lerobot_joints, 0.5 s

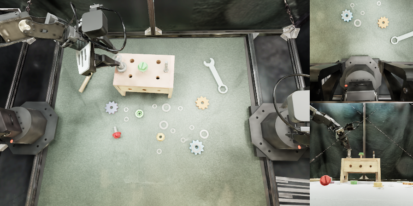R joints 2 -51 35 -2 96 4, 2 -336 258, 1 20 -98, 100 0 1, 58. L joints 35 -12 27 -23 41 42, 199 100 206, 12 -63 -77, 99 15 2, 31. Camera -58 -45 645, 25 5 -97, 2 -100 -5
{"right_j1.pos": 2.3, "right_j2.pos": -51.3, "right_j3.pos": 34.6, "right_j4.pos": -2.0, "right_j5.pos": 95.8, "right_j6.pos": 4.3, "right_grip.pos": 99, "left_j1.pos": 34.5, "left_j2.pos": -11.6, "left_j3.pos": 26.6, "left_j4.pos": -23.5, "left_j5.pos": 40.8, "left_j6.pos": 42.0, "left_grip.pos": 53}

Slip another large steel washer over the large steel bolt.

{"right_j1.pos": 2.3, "right_j2.pos": -51.3, "right_j3.pos": 34.6, "right_j4.pos": -2.0, "right_j5.pos": 95.8, "right_j6.pos": 4.3, "right_grip.pos": 99, "left_j1.pos": 34.0, "left_j2.pos": -9.3, "left_j3.pos": 26.4, "left_j4.pos": -22.9, "left_j5.pos": 41.0, "left_j6.pos": 41.8, "left_grip.pos": 35}
